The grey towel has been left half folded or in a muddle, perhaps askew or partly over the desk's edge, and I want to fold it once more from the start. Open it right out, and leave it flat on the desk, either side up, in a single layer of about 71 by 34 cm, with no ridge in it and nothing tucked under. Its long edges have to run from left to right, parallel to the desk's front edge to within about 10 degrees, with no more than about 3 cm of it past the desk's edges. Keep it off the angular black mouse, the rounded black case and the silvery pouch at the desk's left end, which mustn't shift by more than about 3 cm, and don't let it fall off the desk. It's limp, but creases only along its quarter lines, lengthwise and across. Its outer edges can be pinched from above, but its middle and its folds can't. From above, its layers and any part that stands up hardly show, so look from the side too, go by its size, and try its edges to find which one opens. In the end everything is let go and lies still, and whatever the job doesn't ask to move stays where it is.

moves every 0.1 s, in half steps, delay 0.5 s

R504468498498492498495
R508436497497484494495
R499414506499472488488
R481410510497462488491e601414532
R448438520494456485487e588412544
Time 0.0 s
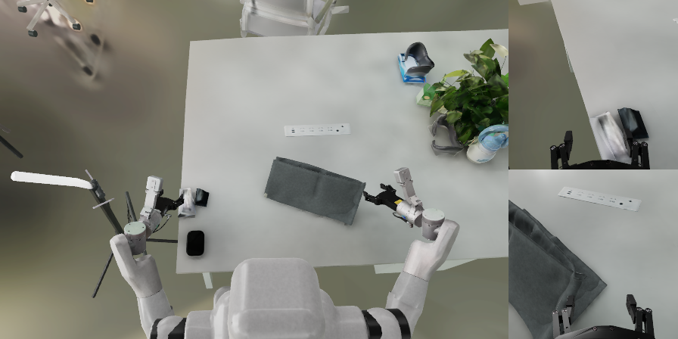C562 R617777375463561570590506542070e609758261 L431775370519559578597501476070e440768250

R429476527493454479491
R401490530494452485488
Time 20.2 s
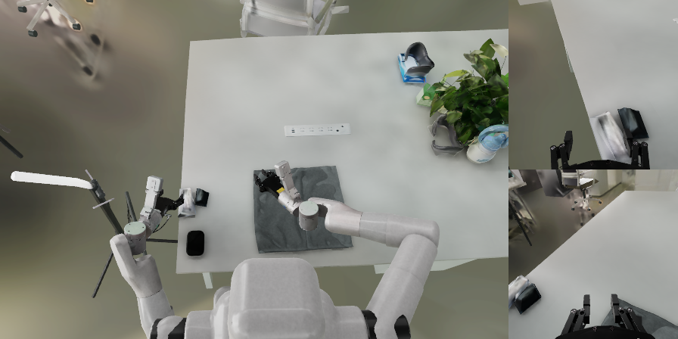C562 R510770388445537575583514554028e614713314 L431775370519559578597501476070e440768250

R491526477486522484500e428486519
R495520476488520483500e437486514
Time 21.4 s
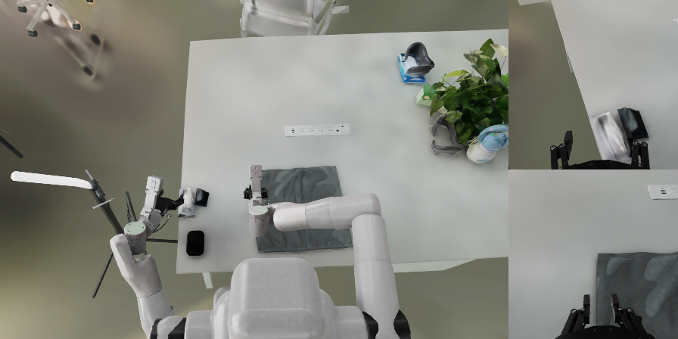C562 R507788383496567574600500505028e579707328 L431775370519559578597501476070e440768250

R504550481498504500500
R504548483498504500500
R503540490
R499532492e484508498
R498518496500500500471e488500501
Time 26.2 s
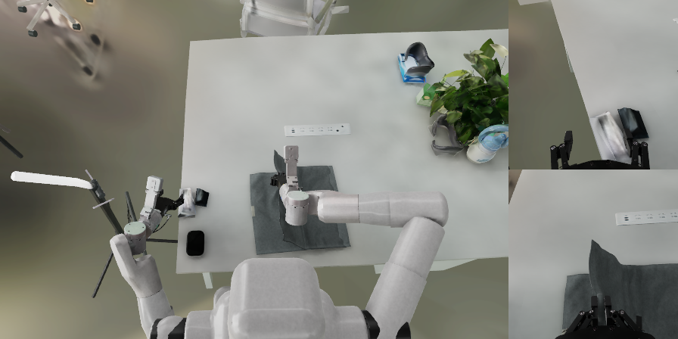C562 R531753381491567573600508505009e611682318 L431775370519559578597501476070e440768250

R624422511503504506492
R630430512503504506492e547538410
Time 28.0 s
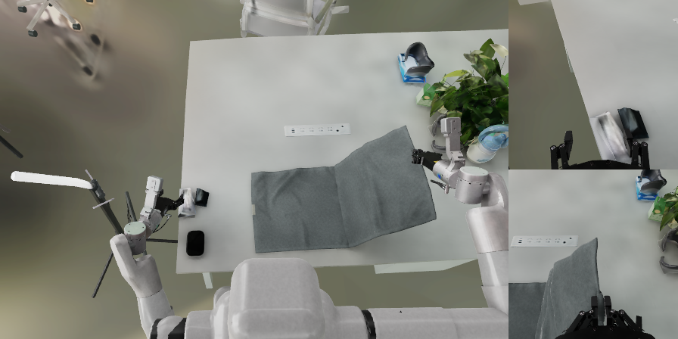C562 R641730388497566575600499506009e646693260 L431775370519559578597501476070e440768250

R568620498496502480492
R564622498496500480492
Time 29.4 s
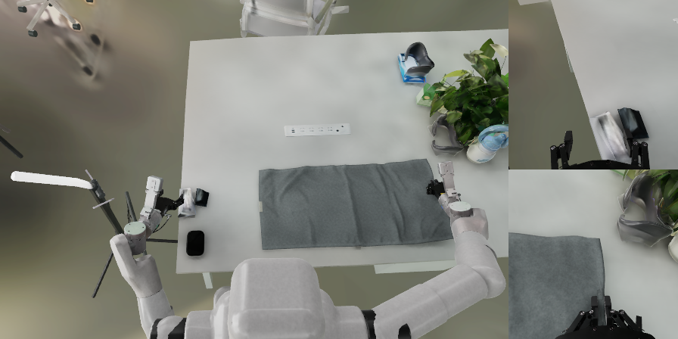C562 R685793390517563576595469504009e639703288 L431775370519559578597501476070e440768250

R494504503
hold
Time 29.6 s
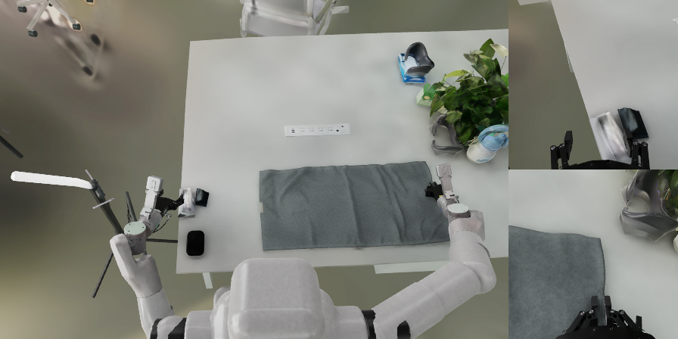C562 R686797390517563576595469504009e638706290 L431775370519559578597501476070e440768250

hold
R496502500
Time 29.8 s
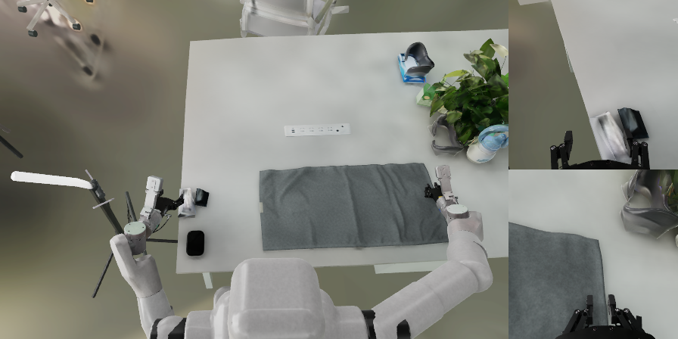C562 R686799389517564575595469504020e637707291 L431775370519559578597501476070e440768250

hold
hold
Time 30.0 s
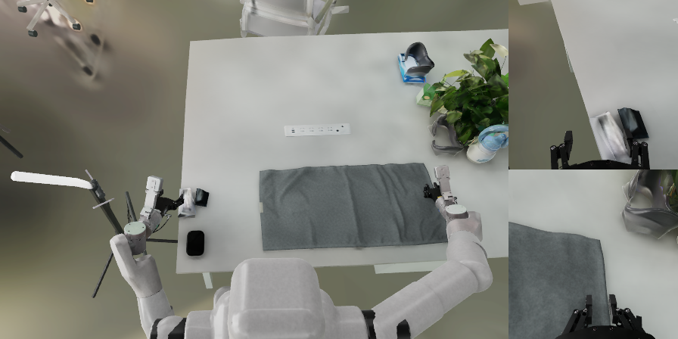C562 R686799389517563575595469504023e637707291 L431775370519559578597501476070e440768250

hold
hold
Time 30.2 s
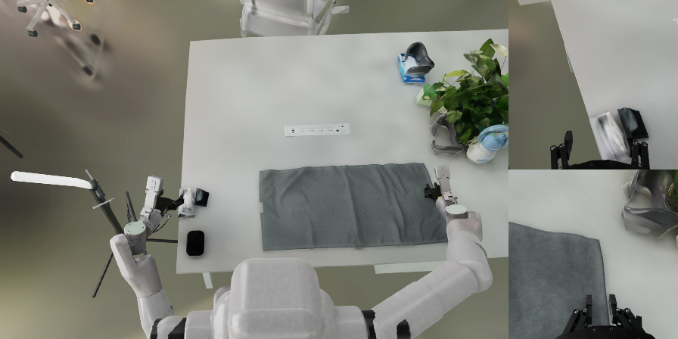C562 R686799389518563575595469504023e637707291 L431775370519559578597501476070e440768250

R500464498
R498424496
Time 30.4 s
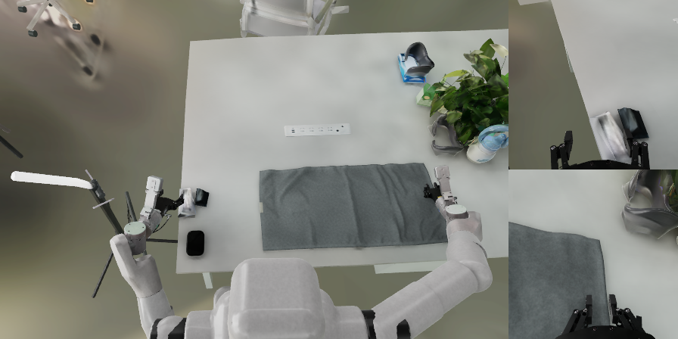C562 R686799389517563575595469504023e637707291 L431775370519559578597501476070e440768250

R498382482502502502533
R492366467504502501533
R492386471506502503536
R496412480508504503520
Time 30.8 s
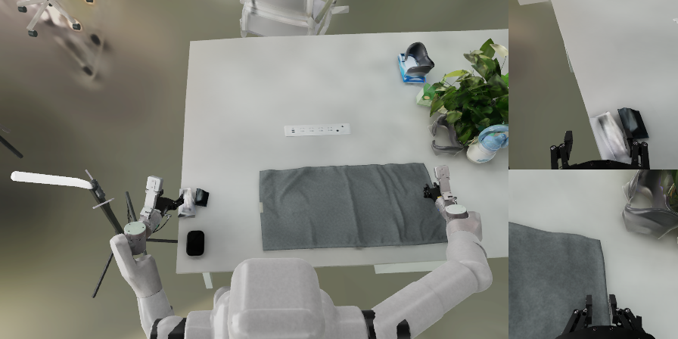C562 R685799389517564575595469505023e638706290 L431775370519559578597501476070e440768250

R497452490504502501510
R501480496
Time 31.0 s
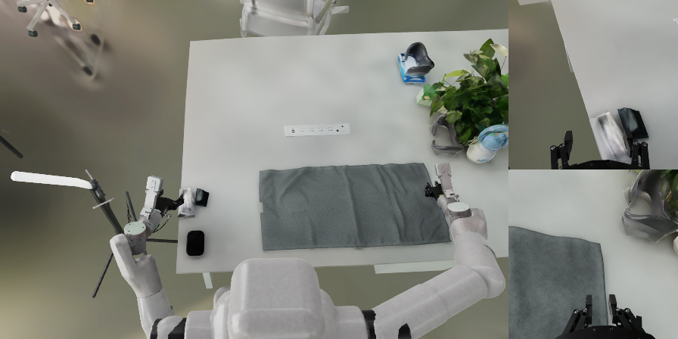C562 R684792388517565574595469506028e641700284 L431775370519559578597501476070e440768250

R502496500
hold
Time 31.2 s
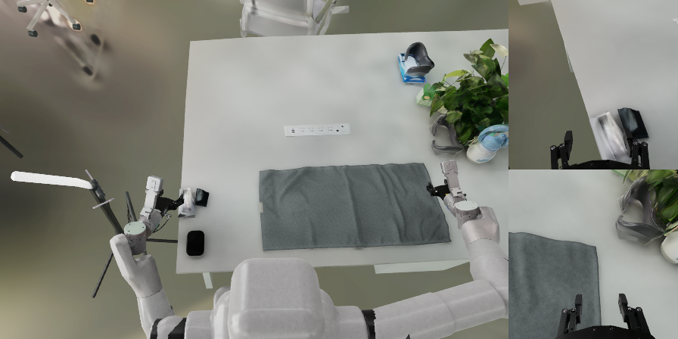C562 R683783384517566573595468507050e644695276 L431775370519559578597501476070e440768250

hold
hold
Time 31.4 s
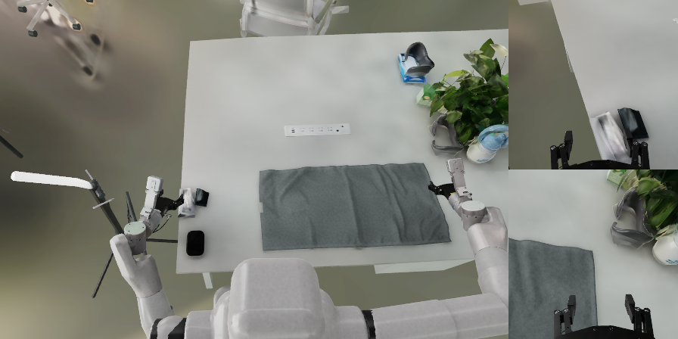C562 R682774382517564575595469505068e646694268 L431775370519559578597501476070e440768250

hold
hold
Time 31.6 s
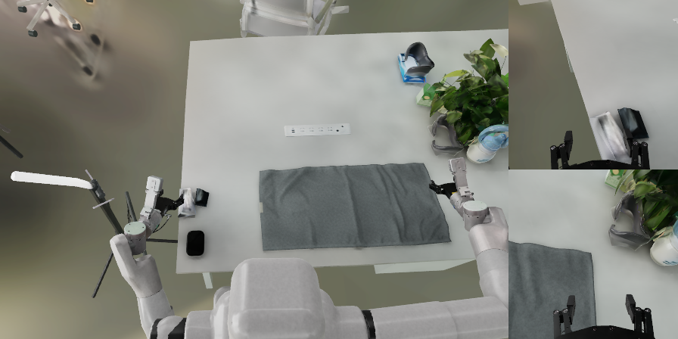C562 R682772382517564575595469505069e646693266 L431775370519559578597501476070e440768250

hold
hold
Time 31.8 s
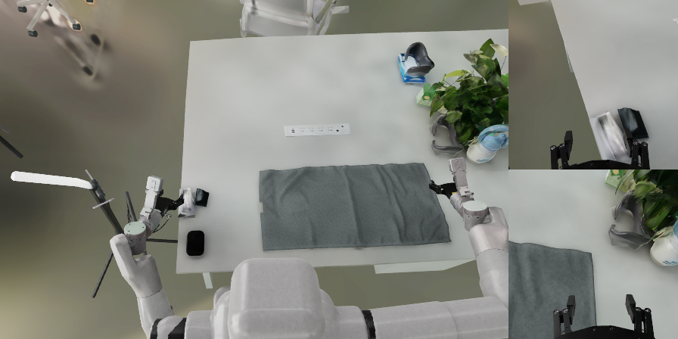C562 R682772382517564575595469505069e646693266 L431775370519559578597501476070e440768250

hold
hold
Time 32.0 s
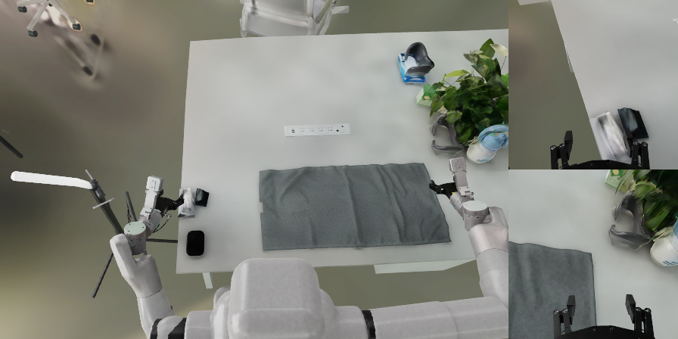C562 R682772382517564575595469505069e646693266 L431775370519559578597501476070e440768250

hold
hold
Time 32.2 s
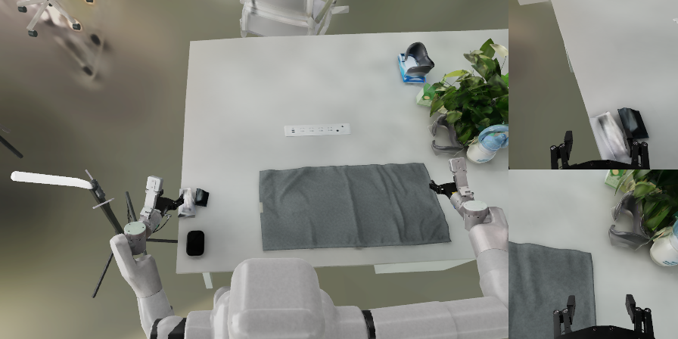C562 R682772382517564575595469505069e646693266 L431775370519559578597501476070e440768250

hold
hold
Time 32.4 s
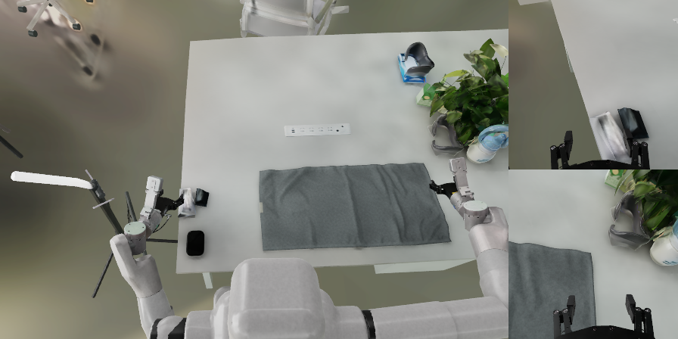C562 R682772382517564575595469505069e646693266 L431775370519559578597501476070e440768250

done
